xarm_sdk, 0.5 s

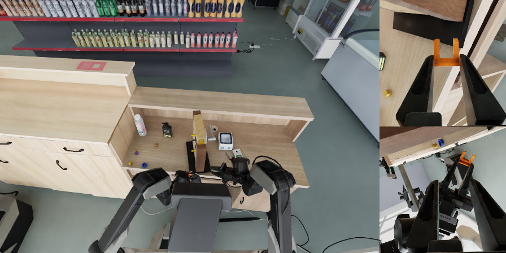R 362 -106 170, 45 78 -43, -33 -30 -89, 30. L 368 19 91, 74 -35 -57, -67 -30 -68, 24. Camera -59 5 1013, 65 1 -76, 1 -100 0
right.set_servo_cartesian([361.6, -106.4, 170.5, -115.7, 6.9, -33.5])
right.set_gripper_position(240)
left.set_servo_cartesian([368.0, 19.3, 91.4, -129.7, -27.2, -94.6])
left.set_gripper_position(196)

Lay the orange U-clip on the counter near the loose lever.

right.set_servo_cartesian([341.1, -102.7, 163.1, -119.7, 15.0, -38.7])
right.set_gripper_position(295)
left.set_servo_cartesian([346.0, -39.5, 119.1, -123.4, -22.8, -105.6])
left.set_gripper_position(0)
